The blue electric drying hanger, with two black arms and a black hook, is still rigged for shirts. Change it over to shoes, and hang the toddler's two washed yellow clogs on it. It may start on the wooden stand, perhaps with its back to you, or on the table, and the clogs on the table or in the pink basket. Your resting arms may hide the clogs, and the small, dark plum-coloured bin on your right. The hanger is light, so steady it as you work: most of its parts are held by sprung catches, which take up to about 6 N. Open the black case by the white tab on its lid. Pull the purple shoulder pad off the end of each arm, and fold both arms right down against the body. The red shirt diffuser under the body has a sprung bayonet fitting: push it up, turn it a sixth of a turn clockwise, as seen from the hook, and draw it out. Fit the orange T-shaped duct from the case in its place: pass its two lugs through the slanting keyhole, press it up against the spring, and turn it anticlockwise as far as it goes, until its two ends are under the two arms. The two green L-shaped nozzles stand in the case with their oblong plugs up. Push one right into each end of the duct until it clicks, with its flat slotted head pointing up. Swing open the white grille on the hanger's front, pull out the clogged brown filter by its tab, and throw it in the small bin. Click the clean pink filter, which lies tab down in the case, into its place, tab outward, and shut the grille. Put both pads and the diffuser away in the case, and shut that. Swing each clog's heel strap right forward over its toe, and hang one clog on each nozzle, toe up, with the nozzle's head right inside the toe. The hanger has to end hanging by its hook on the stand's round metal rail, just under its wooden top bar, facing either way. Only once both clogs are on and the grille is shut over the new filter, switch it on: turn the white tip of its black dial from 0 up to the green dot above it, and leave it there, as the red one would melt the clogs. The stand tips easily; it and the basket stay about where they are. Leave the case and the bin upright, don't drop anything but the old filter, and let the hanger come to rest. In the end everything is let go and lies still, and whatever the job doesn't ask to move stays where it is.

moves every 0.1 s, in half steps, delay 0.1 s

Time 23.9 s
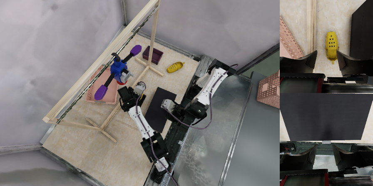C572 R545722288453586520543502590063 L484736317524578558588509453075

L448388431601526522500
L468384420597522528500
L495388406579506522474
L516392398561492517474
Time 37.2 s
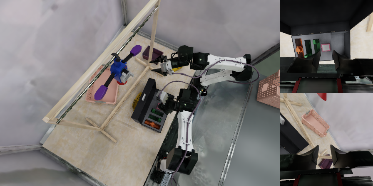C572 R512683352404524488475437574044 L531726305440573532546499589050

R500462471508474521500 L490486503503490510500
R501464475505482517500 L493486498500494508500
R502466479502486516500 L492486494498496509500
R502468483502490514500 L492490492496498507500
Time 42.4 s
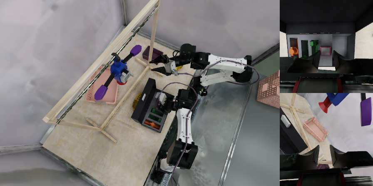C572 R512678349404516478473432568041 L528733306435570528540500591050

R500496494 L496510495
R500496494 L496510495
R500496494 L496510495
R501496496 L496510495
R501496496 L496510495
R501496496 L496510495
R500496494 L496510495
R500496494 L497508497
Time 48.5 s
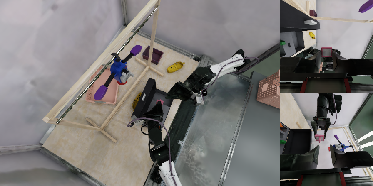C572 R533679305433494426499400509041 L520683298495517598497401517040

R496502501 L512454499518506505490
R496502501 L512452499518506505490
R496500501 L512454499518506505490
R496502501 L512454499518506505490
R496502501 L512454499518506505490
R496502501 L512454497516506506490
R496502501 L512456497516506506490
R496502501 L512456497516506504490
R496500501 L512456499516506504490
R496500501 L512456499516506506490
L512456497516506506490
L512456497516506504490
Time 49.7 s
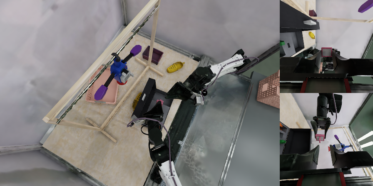C572 R533679305432494427499400509041 L520683298495516599497401516040

L512456497516506504490
R500500500 L500500500500500500490
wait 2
L502492499
L504476501509502504490
L510452499518506505490
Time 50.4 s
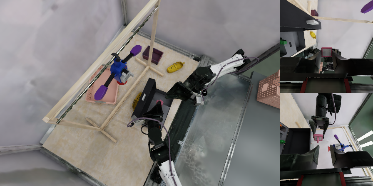C572 R533679305432493427500400510041 L520684298495519598496402518040

L514442498522508506490
L514442498522508506490
L512444499521506507490
L512448497518506505490
L512452497518506505490
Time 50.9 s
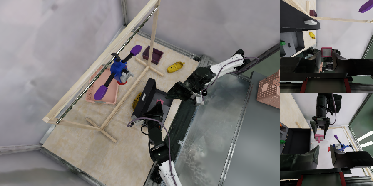C572 R533679305432493427500400509041 L519683298495517598497401517040

L514452496518506505490
L514452496518506505490
L512452497518506505490
L512454497516506506490
L512454497516506506490
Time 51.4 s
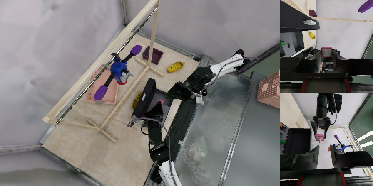C572 R533679305432493427500400509041 L520683298495516599497401516040

L512456497516506506490
L512456497516506506490
L512456497516506506490
L512456497516506506490
L512456497516506506490
L512458497516506504490
L510466497511506503490
L508476500507504502490
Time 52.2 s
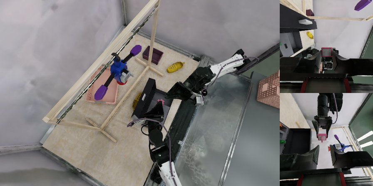C572 R533679305432493427500400509041 L520680297496512599499401511040

L504486501
L502486501
L502486501
L502486501
L502486501
L502486501
L502486501
L502488501
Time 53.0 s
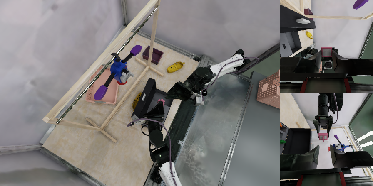C572 R533679305432493427500400509041 L521678297497510599500400510040

L502492501
hold
hold
hold
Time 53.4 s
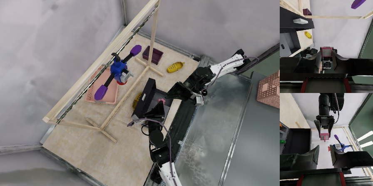C572 R533679305432494427499400509041 L521677297497509600500400509040

hold
R498498501
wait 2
R500496500
R500496500
R500496500
R500496500
R500496500
R500496500
R500496500
R500496500
R500494500
R500494500
R500494500
R500494500
R501494502
R499490498498498501500
R496484495
R490482486
R483480484
R478476479495498504500
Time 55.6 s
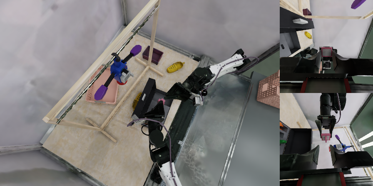C572 R531680303433496426497400508041 L521677297497509600500400509040

R476474480495498505500
R478470481494500508500
R484464486492500508500
R487462489492500508500
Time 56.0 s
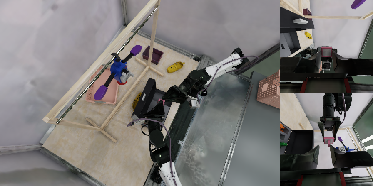C572 R527682300434498425495400507041 L521677297497509600500400509040

R487464489492500508500
R490466492493500506500
R494470493493500506500
R495470495493500506500
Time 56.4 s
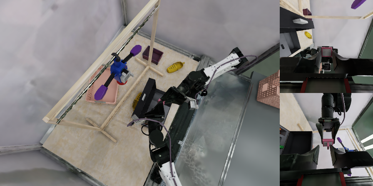C572 R525681298434497425496400508041 L521677297497509600500400509040

R497472497493500506500
R498474499495500504500
R499474498495500504500
R499474498495500504500
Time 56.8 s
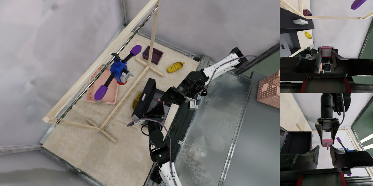C572 R525681298434496425497400508041 L520677298496509600500400509040

R502482499
R502488499496498501500 L502504499
R502486499
R502486499 L502504499
R503486497 L502504499
R503486497
R503486497
R502486499
R502486499 L502504499
R504486499
R503486497 L502504499
R503486497 L502504499
R502486499 L502504499
R502486499 L502504499
R502486499 L504504499
R504478499497500503500 L504504499
R504470501 L504504499
R502470501 L502504499
R503470503 L502504499
R503472503 L502504499
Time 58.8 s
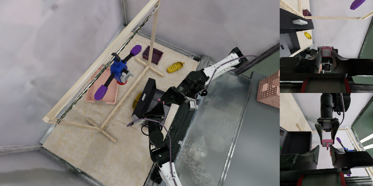C572 R525680298434496425497400508041 L520676298496508600500400508040

R505474503 L504506499
R502478501 L504506499
R502484501 L504506499
R502484501 L502506499
R502482501 L502506499
R502482501 L504506499
R502482501 L504506499
R502482501 L504506499
R502484501 L502506499
R502484501 L502506499
R502484501 L502506499
R502484501 L502506499
R502484501 L504506499
R502484501 L504506499
R502484501 L504506499
R501486502 L500506500
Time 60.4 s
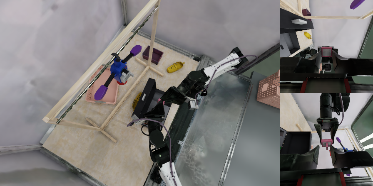C572 R525679298434496425497400509041 L521676298497508600500400508040

R500490500 L500506500
R500494500 L498506501
R501494498 L498506501
R500496500 L498506501
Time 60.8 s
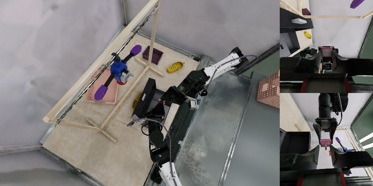C572 R525678298434495425498400510041 L521676297497508600500400508040

R500496500 L498506501
L498506501
L496506499
R501496498 L496506501
R501496498 L496506501
L498506501
L498506501
L498506501
L498506501
R500498500502500499460 L496506501
R500498500502500499460 L496506499
R500506500502500499473 L496504501
R499508498502500499495 L496508501
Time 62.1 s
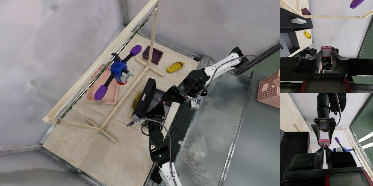C572 R525677298434494425498401510006 L521676297498508600500400508040

R500508500502500499495 L498508501
R500506500502500499495 L498508501
R500508500 L498508501
R500506500 L498508501
R500506500 L496508501
R500508500 L496508501
R499508498 L496508501
R499508498 L496508501
R500508500 L496508501
R500506500 L496508501
R500508500 L498508501
R500508500 L498508501
R500508500 L498508501
R500508500 L496508501
R499508498 L496508501
R500506500 L496508501498498501517
R500506500 L498508501498498501517
R500506500 L498508501498498501516
R500506500 L498504501
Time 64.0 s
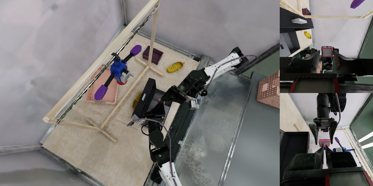C572 R525677298434494425499400510006 L521677297498509600500400509056

R499508498
R499508498
R499508498
R514514515501500498495 L496498501
R529520531503498495495 L498496501
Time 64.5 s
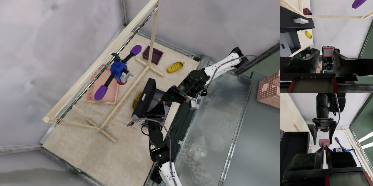C572 R525677298434493425499400510006 L521678297498510600500400510056

R548526568493510483495 L498496501
R559530596481520470495
R559544610468532451495
R549576611458538431495
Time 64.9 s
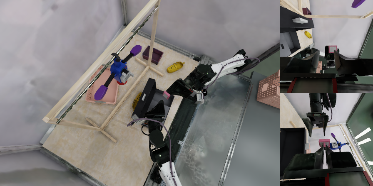C572 R535669312428484432503402519006 L521677297498509600500400509056

R527622600453544411495 L496498499
R513648600448550402495 L496498499
R507654595447554403495
R508654597446558407495
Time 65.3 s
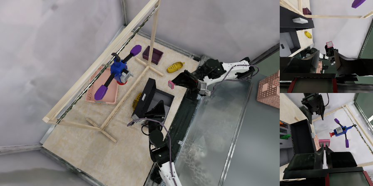C572 R540678324415494448482410539006 L521677297498509600500400509056

R510652589446560409495
R513650579447560411495
R516642568447558413495
R519640563447560413495
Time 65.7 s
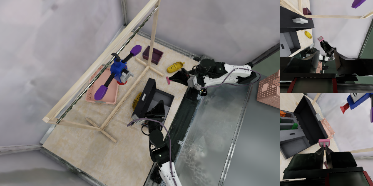C572 R540694336406519471466433566006 L521677297498509600500400509056

R525632555448562415495
R533622547449562419495
R539612537452564422495
R542604532454564423495
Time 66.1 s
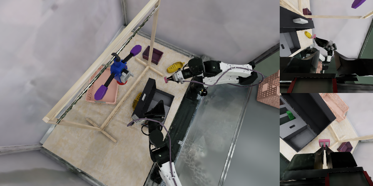C572 R541712345416554490469468590006 L521677298497509600500400509056

R546596525456566423495
R549590522458568422495
R554580516462570423495
R557576511466572422495
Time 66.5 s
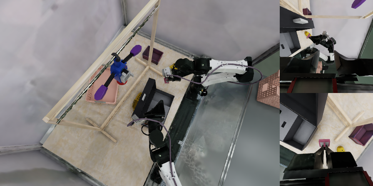C572 R543725348439580499491495599006 L521677298497509600500400509056

R559564505471572423495
R561560502477574421495
R562554500481570424495
R564548497487566429495
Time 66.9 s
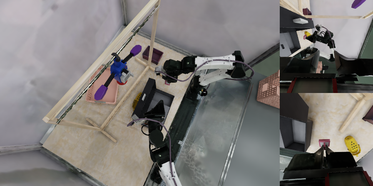C572 R546734349469595502523506597006 L521677298497509600500400509056

R560542498492554440495
R557538497497544449495
R554540500500530461495
R552542500500520469495
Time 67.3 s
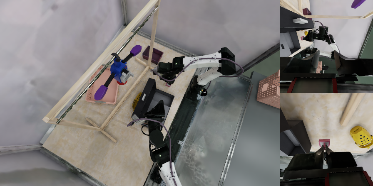C572 R548739348488599502542503591006 L521677297497509600500400509056

R548542501501512475495
R548546501501508479495
R546538502501506479495
R542528501501504481495
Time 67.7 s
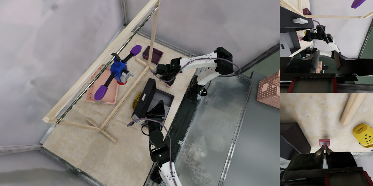C572 R549744348492600502547501588006 L521677297497509600500400509056

R540518502501504481495
R542516501501504481495
R542512501499502482495
R541510499499500482495
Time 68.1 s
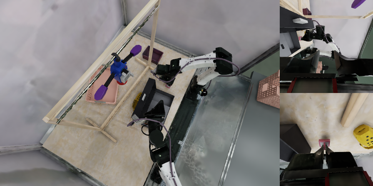C572 R549744348492600503547502588006 L521677297497509600500400509056

R541510499499500482495
R541510499499500482495
R541510499499500482495
R541510499499500482495
R539510500499500482495
R537510498500502484495
R531506500501502487495
R523504500500500492495
R519502501500500494495
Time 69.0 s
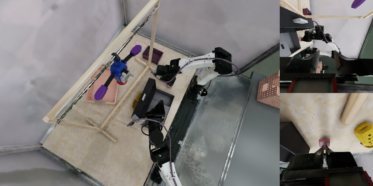C572 R551745348496600502547500588006 L521677297497509600500400509056

R517502502500500494495
R516502500500500494495
R516502500500500494495
R516502500500500494495
R516502500500500494495
R516502500500500494495
R515502500
R511500501
R506500500
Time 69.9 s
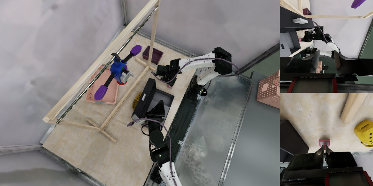C572 R553746348498600502548499588006 L521677297497509600500400509056

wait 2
R502508501
R505516503501502498495
R503518503 L502506479496500501500
R497516503 L504512455493498504500
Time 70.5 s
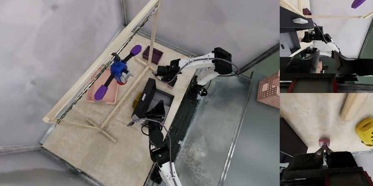C572 R555747348500600502547498588006 L521677297497509600500400509056

R491510505 L501536466469490525500
R488506503 L492564492446480544500
R486504504 L485602514420476557500
R486504504 L481624520406474565500
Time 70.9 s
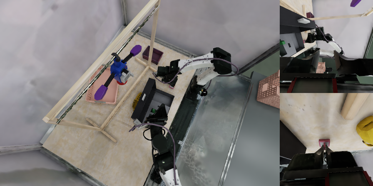C572 R556748348502600502547497588006 L522678293492516598511402516056

R486504504502502506525 L466644503397472570484
R486504504502502506525 L457644487393472571484
R486504504502502506523 L452628478394472575488
R488504503 L453618473396472574500
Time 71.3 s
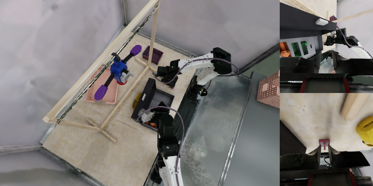C572 R556748348502600502547497588029 L522697299475553581533426558041

R488504503 L456606475404472574500
R490504503 L456596475412472572500
R488486503 L458570476431474565500
R486470502502500506500 L461548479445478556500
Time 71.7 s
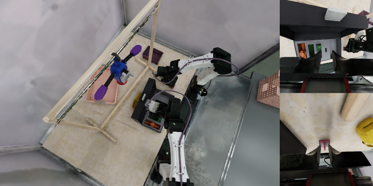C572 R555748348501600503548497588030 L520717301447571546544477587040

R484438502502500506500 L467522478462482543500
R482408503502500508500 L470504481476486533500
R486384502502500508500 L476492482486488525500
R496378501 L481488482490492517500
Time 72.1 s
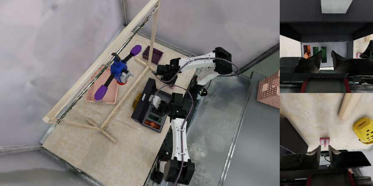C572 R553742349499600503548498588030 L518722300435568534542494590040

R510402497 L485488483492494515500
R516426498 L488490485493494512500
R518456497 L488490487492496510500
R512470497 L490490486492496510500
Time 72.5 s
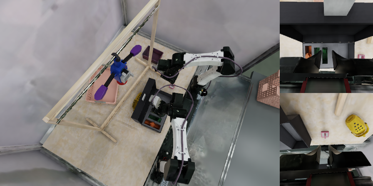C572 R553728349499600503548498588030 L517721300433566533541496591040

R504478499 L490492486492496508500
R496480499 L490492486492496508500
R494484500 L490492486492496508500
R491486498500500506500 L489494484492496508500
